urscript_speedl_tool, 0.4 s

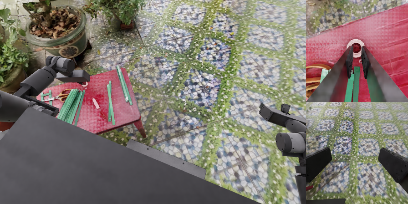R 572 659 276, 29 69 66, 92 0 -40, 86. L -471 807 538, -1 96 27, 100 0 4, 14. Base. Head 23 63. Camera 842, -1 90 44, 100 1 0

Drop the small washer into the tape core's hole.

speedl(in_tool([0.000, 0.000, 0.000, 0.00, 0.00, 0.00]), a=5) # right
rq_move(0) # right
speedl(in_tool([-0.052, 0.016, -0.012, -0.01, -0.45, 0.04]), a=5) # left
rq_move(197) # left
set_base([0.000, 0.000, 0.003])
set_head([0.00, 0.00])
